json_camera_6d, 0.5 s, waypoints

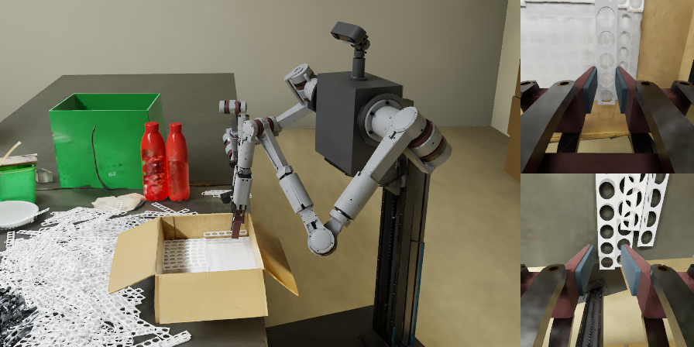R -60 63 2198, 0 93 37, -1 -37 93, 31. L -73 166 1705, -14 90 41, -13 -43 89, 20. Camera 839, 0 -94 -34
{"right": {"position": [-0.060, 0.063, 2.198], "rotation": [-1.000, 0.000, -0.011, -0.010, -0.370, 0.929], "gripper": 0.031}, "left": {"position": [-0.073, 0.166, 1.705], "rotation": [-0.981, -0.077, -0.176, -0.126, -0.432, 0.893], "gripper": 0.020}}

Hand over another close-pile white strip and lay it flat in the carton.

{"right": {"position": [-0.060, 0.073, 2.203], "rotation": [-1.000, 0.000, -0.010, -0.009, -0.372, 0.928], "gripper": 0.017}, "left": {"position": [-0.068, 0.185, 1.715], "rotation": [-0.981, -0.077, -0.175, -0.126, -0.431, 0.893], "gripper": 0.029}}
